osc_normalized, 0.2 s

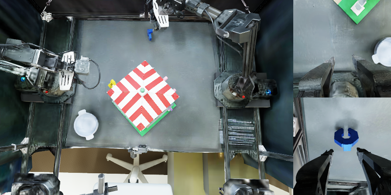R 320 -39 97, -6 25 -97, -97 -25 -1, 39. L -9 258 216, -1 -34 -94, -100 0 1, 31. Camera -218 -22 935, 18 1 -98, 3 -100 0

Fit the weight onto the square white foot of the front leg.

[-0.001, 0.013, -0.065, 0.000, 0.000, 0.000, -0.32, 0.000, 0.000, 0.000, 0.000, 0.000, 0.000, -0.06]
